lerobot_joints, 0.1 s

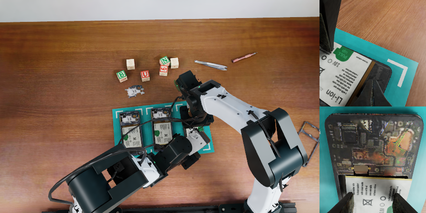R joints 27 112 71 -49 0 21, 303 -93 25, -2 -1 -100, 10 -99 1, 40. L joints -57 110 33 40 -1 1, 230 -98 24, 44 -67 -60, -83 -55 0, 0. Camera 37 46 907, 35 -3 -94, -3 -100 1
{"right_j1.pos": 26.7, "right_j2.pos": 112.2, "right_j3.pos": 70.5, "right_j4.pos": -48.7, "right_j5.pos": 0.3, "right_j6.pos": 21.4, "right_grip.pos": 44, "left_j1.pos": -57.0, "left_j2.pos": 109.6, "left_j3.pos": 32.9, "left_j4.pos": 39.8, "left_j5.pos": -0.5, "left_j6.pos": 0.8, "left_grip.pos": 0}

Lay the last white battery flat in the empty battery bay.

{"right_j1.pos": 26.6, "right_j2.pos": 111.9, "right_j3.pos": 69.8, "right_j4.pos": -46.9, "right_j5.pos": 0.4, "right_j6.pos": 20.8, "right_grip.pos": 43, "left_j1.pos": -57.0, "left_j2.pos": 109.6, "left_j3.pos": 32.9, "left_j4.pos": 39.8, "left_j5.pos": -0.5, "left_j6.pos": 0.8, "left_grip.pos": 0}
